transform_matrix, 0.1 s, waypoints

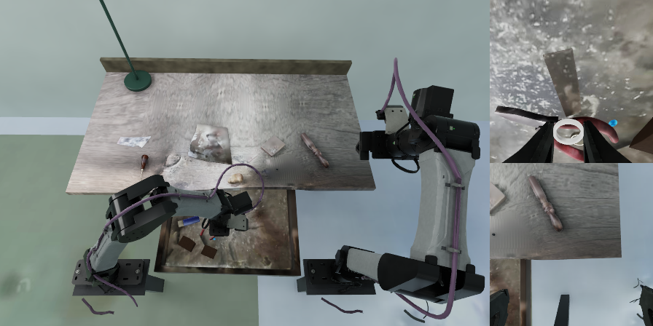R 275 -400 298, 45 -1 -90, 0 -100 1, 90. L 163 32 -64, 3 7 -100, -100 0 -3, 20. Camera -80 -41 877, 47 -2 -88, 0 -100 2
right matrix: 0.895 -0.002 0.446 0.275 0.005 -1.000 -0.013 -0.400 0.446 0.014 -0.895 0.298; gripper: 0.090
left matrix: -0.001 -1.000 0.027 0.163 -0.998 0.003 0.070 0.032 -0.070 -0.027 -0.997 -0.064; gripper: 0.020

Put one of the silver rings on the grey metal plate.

right matrix: 0.895 -0.001 0.446 0.275 0.005 -1.000 -0.013 -0.400 0.446 0.014 -0.895 0.299
left matrix: -0.003 -0.999 0.040 0.166 -0.999 0.005 0.053 0.029 -0.053 -0.040 -0.998 -0.054; gripper: 0.016
